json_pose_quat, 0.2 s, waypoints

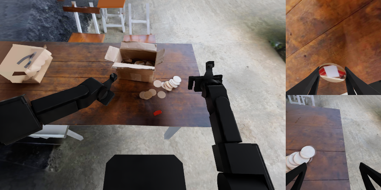R 609 -275 124, 83 -10 -55, -3 -99 13, 99. L 521 202 76, 27 0 -96, -53 -83 -16, 45. Base. Camera 218 23 641, 49 -1 -87, 0 -100 1
{"right": {"position": [0.609, -0.275, 0.124], "rotation": [0.065, 0.881, 0.017, 0.469], "gripper": 0.099}, "left": {"position": [0.521, 0.202, 0.076], "rotation": [0.042, -0.948, 0.287, -0.131], "gripper": 0.045}, "base": [0.000, 0.000, 0.000]}

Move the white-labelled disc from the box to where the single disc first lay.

{"left": {"position": [0.522, 0.203, 0.074], "rotation": [0.043, -0.948, 0.287, -0.133], "gripper": 0.035}}
